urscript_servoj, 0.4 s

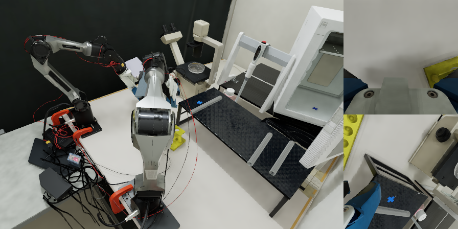R joints 52 82 -76 -20 58 70, 305 -41 197, 48 19 -86, 67 55 49, 41. L joints -15 68 -42 3 41 132, 287 209 70, 50 -18 -85, -21 -97 8, 142. Camera -196 -567 761, 51 54 -67, 77 -63 7
servoj([0.9008, 1.4321, -1.3342, -0.3521, 1.0208, 1.2222]) # right
rq_move(182) # right
servoj([-0.2611, 1.1869, -0.7327, 0.0587, 0.7094, 2.3002]) # left
rq_move(0) # left

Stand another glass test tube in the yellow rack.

servoj([0.9239, 1.4261, -1.2758, -0.5190, 1.0434, 0.9661]) # right
rq_move(180) # right
servoj([-0.2625, 1.1898, -0.7205, 0.0707, 0.7276, 2.3021]) # left
